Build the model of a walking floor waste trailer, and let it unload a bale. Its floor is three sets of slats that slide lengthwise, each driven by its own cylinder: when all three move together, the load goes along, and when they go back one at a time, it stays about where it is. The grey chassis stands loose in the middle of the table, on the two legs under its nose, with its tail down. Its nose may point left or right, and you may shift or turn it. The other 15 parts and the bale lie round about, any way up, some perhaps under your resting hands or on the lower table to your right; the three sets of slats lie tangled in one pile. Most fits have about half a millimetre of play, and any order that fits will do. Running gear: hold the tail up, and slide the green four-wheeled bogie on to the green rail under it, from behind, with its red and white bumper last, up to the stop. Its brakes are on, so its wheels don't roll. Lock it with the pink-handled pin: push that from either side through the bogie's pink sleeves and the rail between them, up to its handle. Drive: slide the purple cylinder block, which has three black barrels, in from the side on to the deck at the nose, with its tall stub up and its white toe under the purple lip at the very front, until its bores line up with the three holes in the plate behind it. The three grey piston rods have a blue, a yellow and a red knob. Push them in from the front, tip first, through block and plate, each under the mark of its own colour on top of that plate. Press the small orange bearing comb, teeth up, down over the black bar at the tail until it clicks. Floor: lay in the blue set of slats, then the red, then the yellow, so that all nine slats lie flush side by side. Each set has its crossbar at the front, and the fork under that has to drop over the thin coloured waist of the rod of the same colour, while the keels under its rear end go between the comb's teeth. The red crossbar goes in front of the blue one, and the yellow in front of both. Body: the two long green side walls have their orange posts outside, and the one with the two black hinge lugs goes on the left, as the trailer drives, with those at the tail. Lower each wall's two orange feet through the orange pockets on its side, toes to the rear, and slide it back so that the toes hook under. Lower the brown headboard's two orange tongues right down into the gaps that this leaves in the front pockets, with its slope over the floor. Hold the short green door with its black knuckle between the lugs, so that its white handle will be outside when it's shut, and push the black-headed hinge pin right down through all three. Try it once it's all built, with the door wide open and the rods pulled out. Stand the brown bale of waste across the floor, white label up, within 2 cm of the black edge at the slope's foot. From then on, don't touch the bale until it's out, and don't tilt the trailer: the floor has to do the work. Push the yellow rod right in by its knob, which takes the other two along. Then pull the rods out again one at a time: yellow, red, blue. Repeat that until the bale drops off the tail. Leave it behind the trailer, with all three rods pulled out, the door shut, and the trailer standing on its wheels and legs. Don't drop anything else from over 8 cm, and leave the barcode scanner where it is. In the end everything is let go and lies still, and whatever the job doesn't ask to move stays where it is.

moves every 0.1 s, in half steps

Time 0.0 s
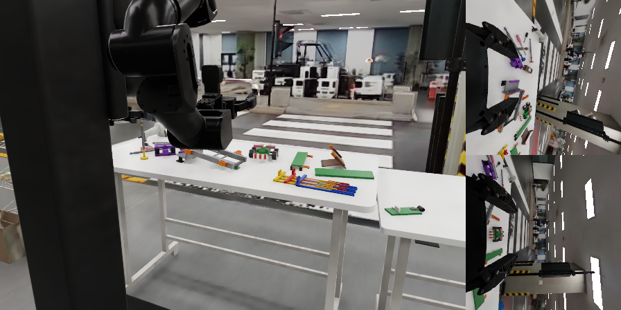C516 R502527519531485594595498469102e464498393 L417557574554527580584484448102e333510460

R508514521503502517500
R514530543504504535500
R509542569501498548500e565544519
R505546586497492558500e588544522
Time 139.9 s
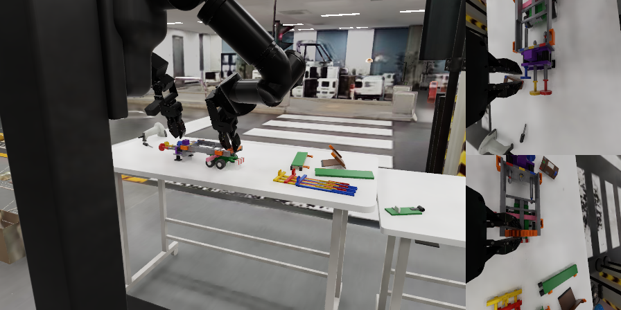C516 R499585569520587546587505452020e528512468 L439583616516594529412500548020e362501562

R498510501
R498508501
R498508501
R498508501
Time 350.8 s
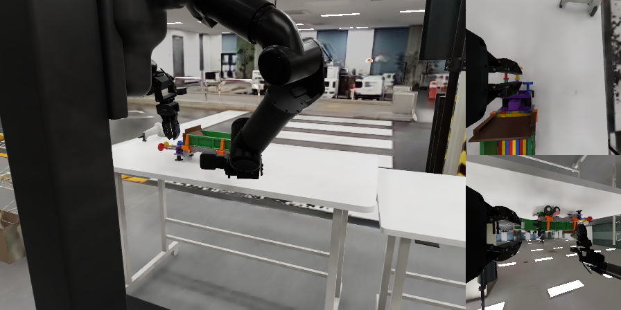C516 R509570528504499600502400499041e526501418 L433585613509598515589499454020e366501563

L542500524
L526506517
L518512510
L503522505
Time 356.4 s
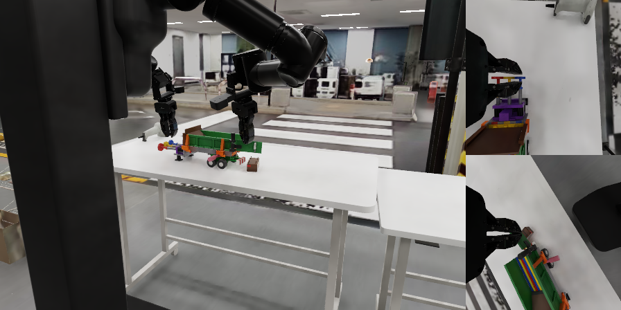C516 R513574554511596524441487579000e539500461 L427584622508598516589500454020e368496566

R512500547
R506500545
R497500546
R493500546
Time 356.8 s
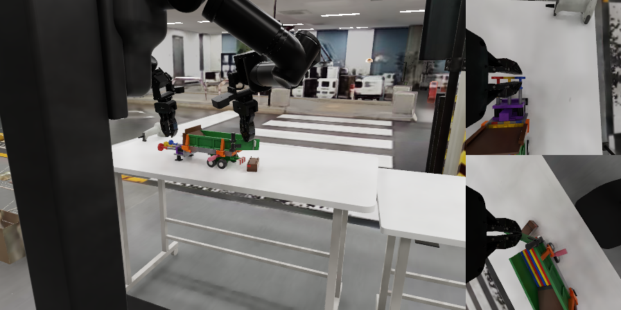C516 R513574563511596524441487579000e537502469 L427584622508598516589500454020e368496566

R487500540
R487498536
R483500526
R483500522e482514520
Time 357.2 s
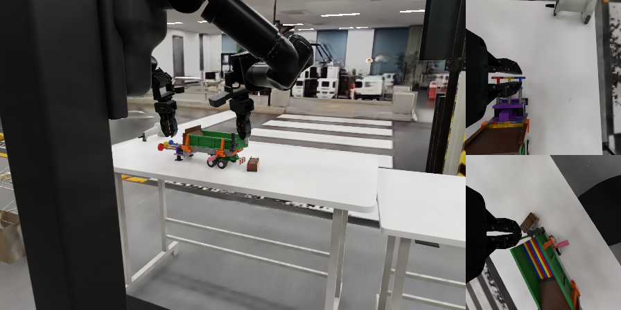C516 R510574570511596524441487579000e534504475 L427584622508598516589500454020e368496566

R488500514
R491500512
R500494504
R503486501
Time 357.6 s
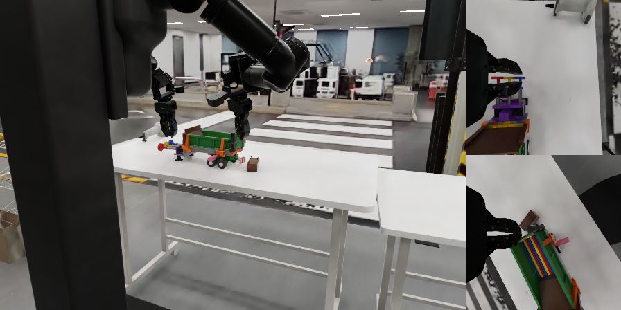C516 R509574571511597524441487580000e532505477 L427584622508598516589500454020e368496566

R506474499
R509466499
R507462500
R505462501
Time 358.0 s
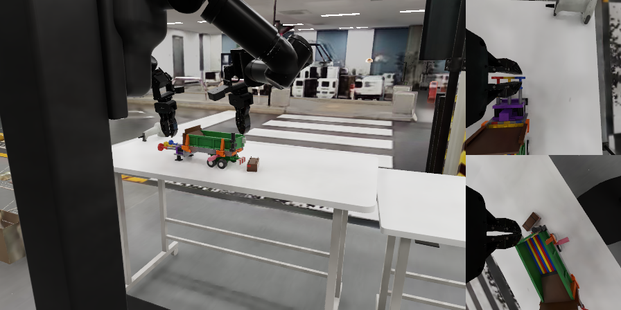C516 R510568571511597524441487579000e534504476 L427584622508598516589500454020e368496566

R505476501
R504490502
hold
hold
R502476496 L497478499
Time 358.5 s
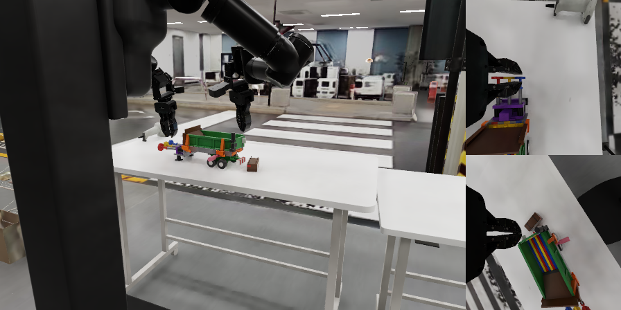C516 R510565570511597524441487579000e535503476 L427583621508598515589500454020e368496566

R503454493 L495456499
R509440483502500499521 L481442495502500499514
R514440468502500499521 L468440489502500499514
R516460465500500500540 L462462488501500502540
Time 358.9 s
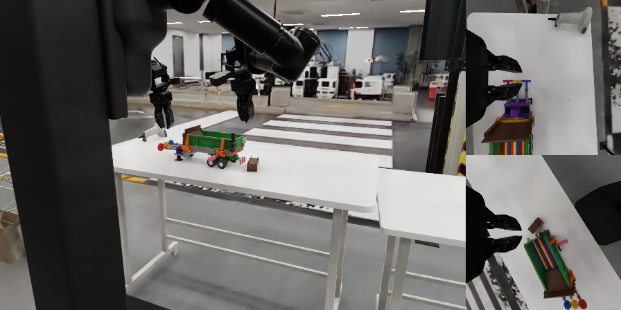C516 R512555566511597524440487579018e538499472 L422573620508598516589500454034e361495566

R512480469501500502540 L472482489500502500538
R510490473500502500540e520476474 L479492489500502500528
R508492479500502500529e518476480 L480492493500500500512
R503496489500500500517 L490494495
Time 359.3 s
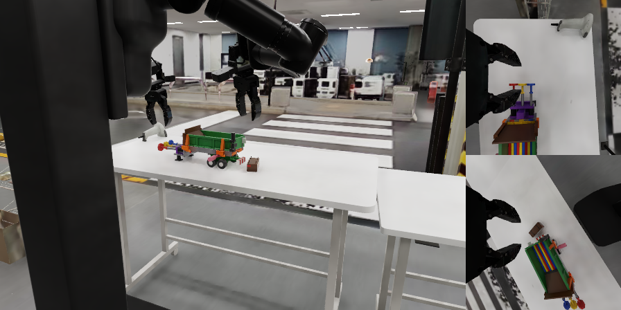C516 R515552561511597524441487580062e541495468 L418571618508599515589500454066e355495565

R502496492500500500509 L491494496
R503494489 L492494495
R503494486 L489494497
R504494488 L489494497e479488501
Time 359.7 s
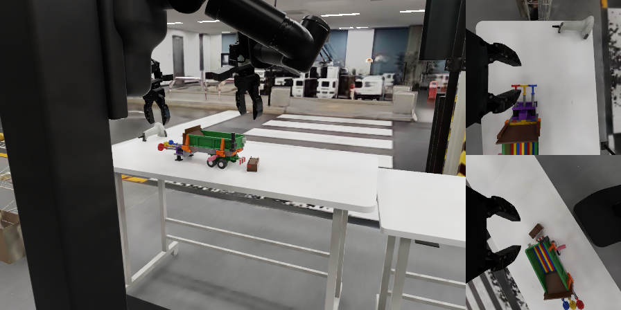C516 R515551559511597523441487580067e543494466 L416570617508599515589500454066e353495564

R504494488e512480488 L488492496e478488499
R503496493e509482492 L493494500
hold
hold
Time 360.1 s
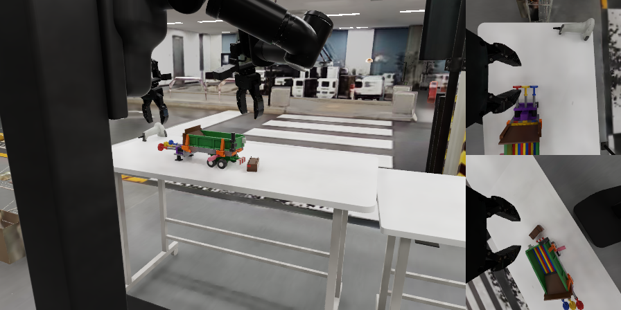C516 R516551557511597523441487580067e544492465 L414569617508599515589500454066e351493564

hold
hold
hold
hold
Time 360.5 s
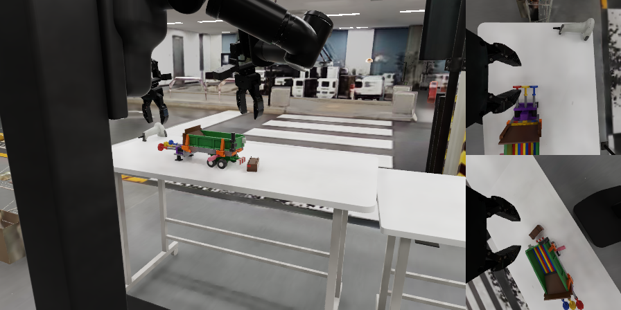C516 R516551558511597524441487580067e544492465 L414569617508599515589500454066e351493564

hold
hold
hold
hold
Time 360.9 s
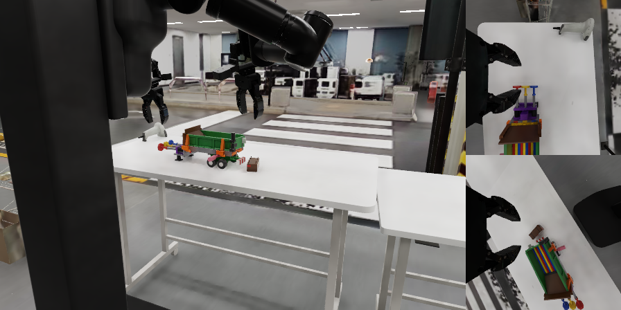C516 R516551558511597524441487580067e544492465 L414569617508599515589500454066e351493564

hold
hold
hold
hold
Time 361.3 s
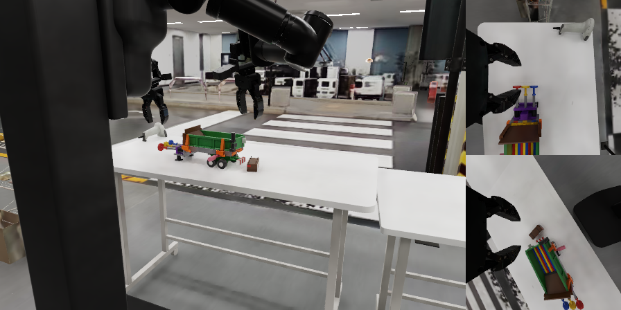C516 R516551558511597524441487580067e544492465 L414569617508599515589500454066e351493564

done
